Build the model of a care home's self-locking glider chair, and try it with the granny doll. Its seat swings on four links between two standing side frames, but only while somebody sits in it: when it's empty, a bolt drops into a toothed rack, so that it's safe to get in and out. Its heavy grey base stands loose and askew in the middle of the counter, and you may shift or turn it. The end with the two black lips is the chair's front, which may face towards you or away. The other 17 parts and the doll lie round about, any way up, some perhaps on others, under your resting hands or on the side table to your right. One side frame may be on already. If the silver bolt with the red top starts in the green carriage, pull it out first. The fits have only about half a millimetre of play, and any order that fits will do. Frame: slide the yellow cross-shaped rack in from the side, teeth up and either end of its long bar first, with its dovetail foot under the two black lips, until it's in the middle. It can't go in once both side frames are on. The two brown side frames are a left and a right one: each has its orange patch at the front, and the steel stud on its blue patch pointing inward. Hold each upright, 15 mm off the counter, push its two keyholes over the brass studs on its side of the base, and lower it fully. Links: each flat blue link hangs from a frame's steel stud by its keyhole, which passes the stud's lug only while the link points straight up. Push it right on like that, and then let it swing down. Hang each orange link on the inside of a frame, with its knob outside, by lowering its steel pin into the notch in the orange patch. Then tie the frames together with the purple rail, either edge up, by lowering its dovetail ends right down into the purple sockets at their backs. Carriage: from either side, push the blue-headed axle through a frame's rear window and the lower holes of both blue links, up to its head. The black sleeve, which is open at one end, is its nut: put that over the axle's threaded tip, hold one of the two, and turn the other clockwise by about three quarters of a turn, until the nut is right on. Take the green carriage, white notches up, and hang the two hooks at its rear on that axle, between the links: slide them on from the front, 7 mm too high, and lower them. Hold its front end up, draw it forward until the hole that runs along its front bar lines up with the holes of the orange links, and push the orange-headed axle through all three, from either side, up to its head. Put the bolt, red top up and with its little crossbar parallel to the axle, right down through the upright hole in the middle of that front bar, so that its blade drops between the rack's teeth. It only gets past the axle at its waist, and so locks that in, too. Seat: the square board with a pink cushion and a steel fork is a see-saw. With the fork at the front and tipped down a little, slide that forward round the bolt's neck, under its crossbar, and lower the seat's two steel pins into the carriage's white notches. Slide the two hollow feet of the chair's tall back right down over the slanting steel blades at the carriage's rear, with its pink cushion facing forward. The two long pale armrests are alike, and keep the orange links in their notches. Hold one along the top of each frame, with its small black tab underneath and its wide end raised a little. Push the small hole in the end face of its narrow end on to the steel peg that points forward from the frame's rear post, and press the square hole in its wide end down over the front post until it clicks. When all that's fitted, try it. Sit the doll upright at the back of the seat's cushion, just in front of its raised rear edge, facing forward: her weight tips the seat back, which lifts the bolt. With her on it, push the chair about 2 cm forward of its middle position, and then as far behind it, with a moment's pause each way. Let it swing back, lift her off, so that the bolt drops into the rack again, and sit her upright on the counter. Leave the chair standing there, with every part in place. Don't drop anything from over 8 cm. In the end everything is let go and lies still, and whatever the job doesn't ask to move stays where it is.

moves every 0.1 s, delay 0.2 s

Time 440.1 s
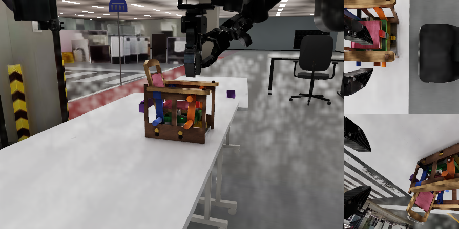C516 R524526542422559479455424453070e639433568 L519531457500600500469499405050e515446374

R514511516503505496500e499491500
R514511517503506495500e498491500
R517513523504507494500
R520514528505508494500
